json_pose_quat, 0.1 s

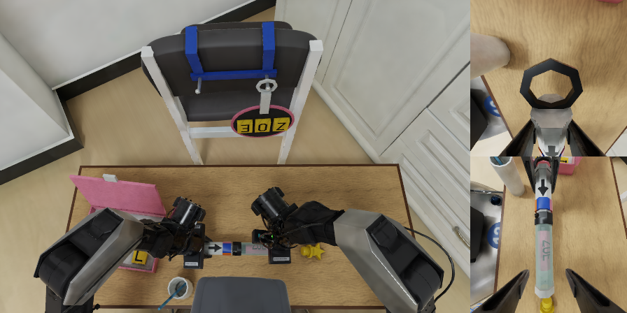R 291 -73 429, 0 18 -98, 100 1 0, 51. L 284 91 387, 4 -41 -91, 100 1 4, 32. Camera 160 -1 1276, 41 3 -91, 2 -100 -2
{"right": {"position": [0.291, -0.073, 0.429], "rotation": [0.064, -0.702, -0.707, -0.064], "gripper": 0.051}, "left": {"position": [0.284, 0.091, 0.387], "rotation": [0.160, 0.690, 0.692, -0.135], "gripper": 0.032}}

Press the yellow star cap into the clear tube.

{"right": {"position": [0.291, -0.108, 0.418], "rotation": [0.079, -0.710, -0.696, -0.075], "gripper": 0.052}, "left": {"gripper": 0.018}}
